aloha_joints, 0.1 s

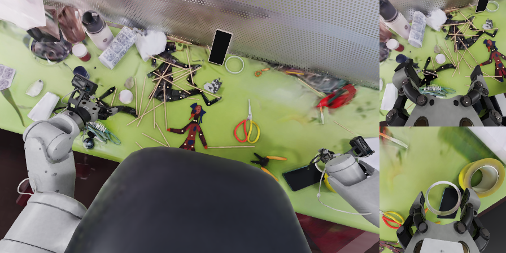R joints 56 -27 -96 -109 73 34 -12, 346 -503 88, 30 -29 -91, -70 -71 0, 92. L joints 110 -80 -123 -134 52 -30 -62, 349 353 210, 77 -18 -61, -25 -97 -2, 121. Camera 178 8 960, 18 5 -98, 25 -97 0
[1.914, -1.395, -2.148, -2.337, 0.916, -0.517, -1.077, 1.00, 0.976, -0.468, -1.669, -1.896, 1.274, 0.590, -0.212, 0.77]

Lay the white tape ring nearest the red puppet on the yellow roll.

[1.914, -1.395, -2.148, -2.337, 0.916, -0.517, -1.077, 1.00, 1.072, -0.464, -1.789, -1.881, 1.233, 0.543, -0.168, 0.59]
